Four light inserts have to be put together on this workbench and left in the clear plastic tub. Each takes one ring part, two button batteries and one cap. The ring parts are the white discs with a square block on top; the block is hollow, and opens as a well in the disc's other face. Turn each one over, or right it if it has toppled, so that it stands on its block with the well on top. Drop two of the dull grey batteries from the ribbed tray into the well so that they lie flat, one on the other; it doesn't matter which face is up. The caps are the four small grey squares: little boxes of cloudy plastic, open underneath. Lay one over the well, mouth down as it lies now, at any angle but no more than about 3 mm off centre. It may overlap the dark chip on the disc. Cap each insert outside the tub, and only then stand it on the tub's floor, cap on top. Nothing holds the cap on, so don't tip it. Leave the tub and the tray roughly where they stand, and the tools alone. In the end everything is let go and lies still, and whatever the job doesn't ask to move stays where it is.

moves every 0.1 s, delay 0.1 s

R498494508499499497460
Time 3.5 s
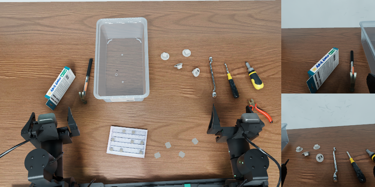C570 R562688309497512599600508502100 L430685306483519597598509515101

R495488516498498494460
R492494524492497493460
R491492528492497493470
R488493538490496493482
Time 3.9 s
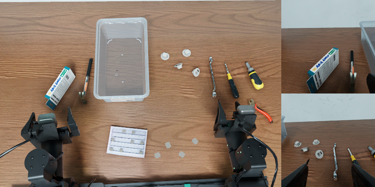C570 R560690314495521598600505504044 L430685306483519597598509515101

R487498545487496493500
R482504555482494492500
R479506561479492492500
R476505567478490491500
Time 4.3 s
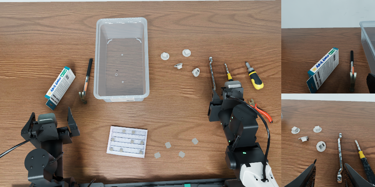C570 R556698328492546588600500509033 L430685306483519597598509515101

R475503571479489492500
R473501571480487493500
R473502570481487493500
R473501566483487495500
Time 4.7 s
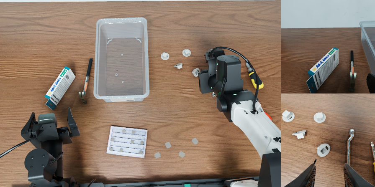C570 R551706348491575565598496518033 L430685306483519597598509515101

R473501563485487496500
R475503558487488497500
R476504554488488497500
R479507547490489498500
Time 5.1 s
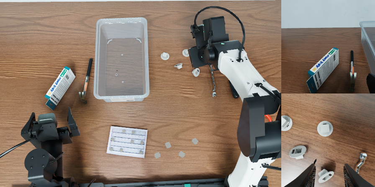C570 R545711366490590542596498529033 L430685306483519597598509515101

R480509542492490499500
R484511528497493500500
R487513518501494502500
R489507509502496502500
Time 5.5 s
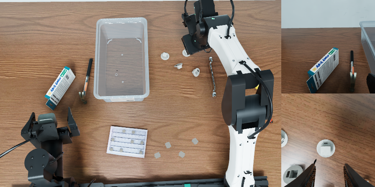C570 R542717376489595529593500536033 L430685306483519597598509515101

R491500508503496502500
R492504503501497501500
R493510499500497501500
R495511498499500501500
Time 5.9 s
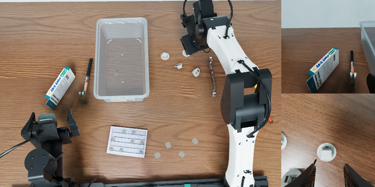C570 R542718377488595530593500537033 L430685306483519597598509515101

R497511497498503500500
R497506499
R496505500
R496505500
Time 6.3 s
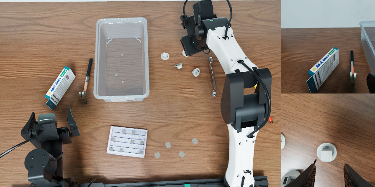C570 R542719377488595530593500536033 L430685306483519597598509515101

R496505500
R496505500
R496505500
R496505500
R496505500
R497505500
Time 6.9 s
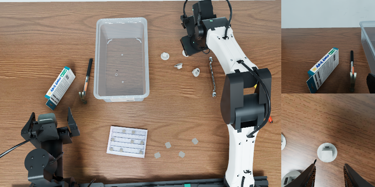C570 R541719377488595530594500535033 L430685306483519597598509515101

R498504500
R500503500
hold
hold
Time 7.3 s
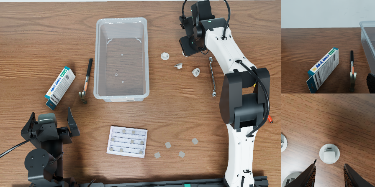C570 R540720377488595530594501535033 L430685306483519597598509515101

hold
hold
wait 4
R499506502
R498512503
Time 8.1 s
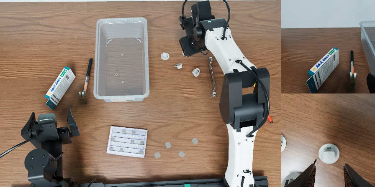C570 R541721377489595530594500535033 L430685306483519597598509515101

R497516503
R497517502
R498514501
R499511501
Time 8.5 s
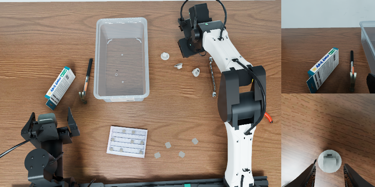C570 R540726378489595530594500535033 L430685306483519597598509515101

R500506500
R500503500
hold
hold
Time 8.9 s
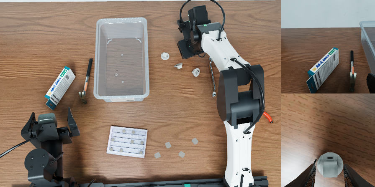C570 R540728378489595529594500535033 L430685306483519597598509515101

hold
R500500500500500500478 L509492499502507499460
R500500500500500500478 L518483497503513498460
R500499500500500500489 L529478497505521498467
R500497500500500500495 L538470497509527498486
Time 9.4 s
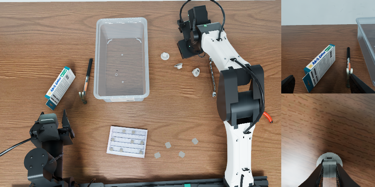C570 R540728378489595530594500535016 L432686306489522597599507510058

R497471502503500503495 L546468496510533498493
R494445505506501505495 L553468495510538498500
R487441486510507514505 L558467494510542498500
R479437472516513523500 L561471493508544497500
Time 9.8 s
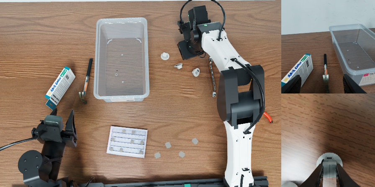C570 R540727376488595528594502533016 L442681306517516597598502483048

R471435452516517533500 L562475491506545495500
R466441442512517540500 L562476489504545493500
R462448435507515547500 L561478487502545494500
R461452430503513551500 L559479487502545494500
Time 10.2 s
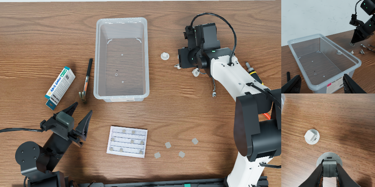C570 R533712363469580551595523520016 L458676306555509583583500444048

R460451427498508553500 L556477487503543495500
R459451426495504554500 L554479487502543496500
R460451427491498553500 L552480486501542497500
R461455425487494551500 L550481487502541497500
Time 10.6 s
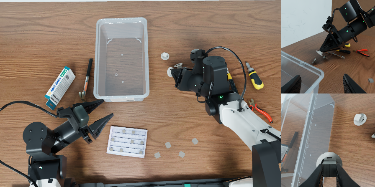C570 R521699342441552561574566515016 L475672304586505551552498414048

R462457424484488548500 L548485487503540497500
R463458423482484546500 L545490488502539498500
R467461427480480540500 L532504489500529499500
R471466430478478535500 L520513490502520499500
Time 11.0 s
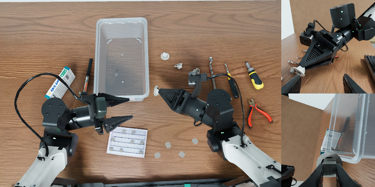C570 R509687319417519551531594515016 L490672303599502515515498401048

R478473445481481525500 L509514492501511499500
R485480459484484517500 L504513494498507500500
R493486477490490510500 L502514490495504501500
R497488487495494506500 L501515486494504501500
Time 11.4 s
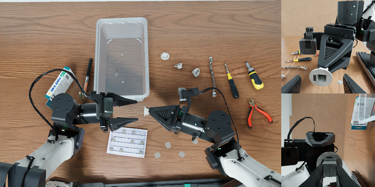C570 R502680304406503534504600502016 L493676302600501504504499400048

R499491492499496503500 L500511489496503500500
R499491493501497502500 L499506494498502500500
R500496497501499501500 L499503496500502500500
R500501500500500500500 L499501496503502500500
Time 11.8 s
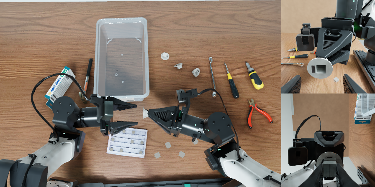C570 R501679303405502532501600497016 L493679300600502504504496400048

L500501496503502500500
L500501496
R500496499 L500501497
R500495499 L500501497
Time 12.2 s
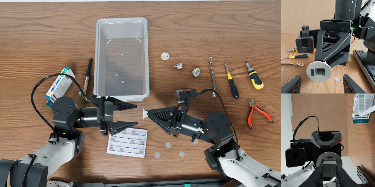C570 R501681303405503532501600495016 L493679300600502503503497400048

R500495499 L500501497
R500495499 L500501497
R500495499 L500500497
R500495499 L500500496
R500495499 L500500496
R500495499 L500500496
R500495499 L500500497
R500496499 L500500497
R500497499 L500500497
L500500497
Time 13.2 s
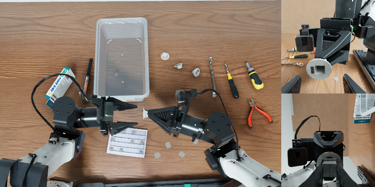C570 R501680303405502532501600496016 L493679300600502503503497400048

L500500497
L500500498
hold
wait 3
L509494506
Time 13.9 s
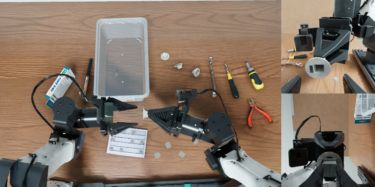C570 R501680303405502532501600497016 L493679300600502502502498400048

L518488513500500499500
L521487515
L518488516500497499500
L511491513502496499500
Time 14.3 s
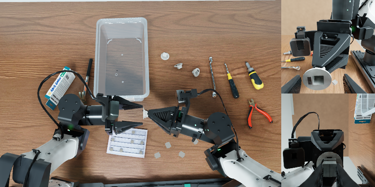C570 R501680303405502532501600497016 L497678300600502499499499400048

L507492512504496499500
L504492511504496499500
L503492509504497499500
L501498505501498500500
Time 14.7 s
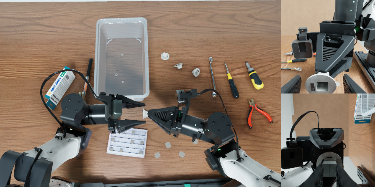C570 R501680303405502532501600497016 L499678301600501500500499400048

L499504500498499501500
L499504500
L499503501
hold
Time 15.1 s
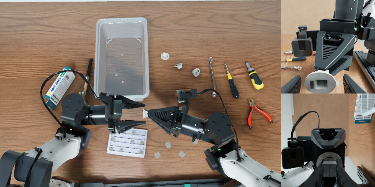C570 R501680303405502532501600497016 L499679301600502501501498400048

hold
L501495505502498499478
L502489509504498499478
L500496506501498500490
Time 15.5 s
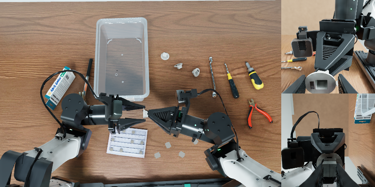C570 R501679303405502532501600497016 L499679301600502501501499400034

L499502502498499500495
L500501502499499500495
L500501501499499500495
L500501502498499500505
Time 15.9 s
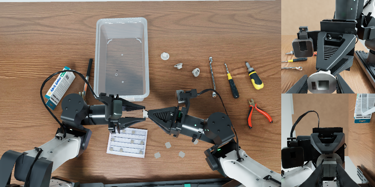C570 R501680302405502532501600497016 L499679301600502501501500400032

hold
hold
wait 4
R502498500502500500514
R504496499504500499510
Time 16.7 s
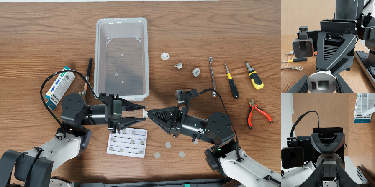C570 R501680303405502532501600497018 L499679301600502501501499400032

R516493502508501497505 L499501500
R527491504512503496500
R531503519519505487500 L492503499497497502500
R528519531523507478500 L486505498494495503500
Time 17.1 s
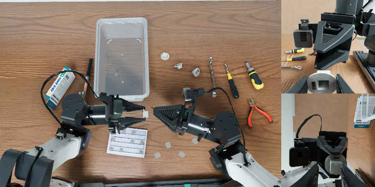C570 R507678304407503536504600502026 L498680301600503501501495400032

R526523540527507472500 L493505500493491507500
R526515545533505470500 L505504505495489511500
R528514546535502467500 L511508507496488517500
R529516547534501465500 L513509510499489520500
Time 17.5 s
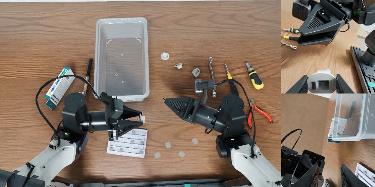C570 R516688315413522545532594515026 L497688299598516507512470405032

R530517548533498463500 L512514512500490527500
R531518550531495462500 L512522513498492533500
R533519551530492460500 L512524514501495539500
R534520551528489459500 L512525516504499543500
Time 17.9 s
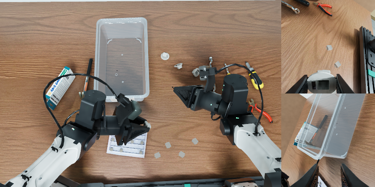C570 R525696328424541550561571535026 L501698296587549506529458414032

R535522552526485459500 L510526516506503545500
R536523553524481459500 L510525517508507545500
R537525553521477460500 L509524518510511545500
R538527552519474460500 L509523517511515544500
